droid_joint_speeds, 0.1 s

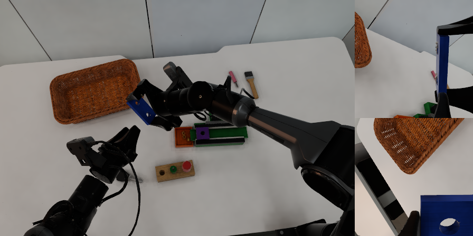R joints 33 120 -85 50 28 40, 369 80 223, 25 67 -70, -52 -51 -68, 84. L joints -39 87 -15 1 -51 -48, 303 116 242, 81 -54 -22, -25 -66 71, 30. Camera 76 34 846, 38 -6 -92, -14 -99 0

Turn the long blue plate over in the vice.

[-0.02, 0.00, 0.01, -0.02, 0.00, -0.01, 0.57, 0.11, 0.17, -0.12, 0.13, -0.07, -0.05, 0.70]
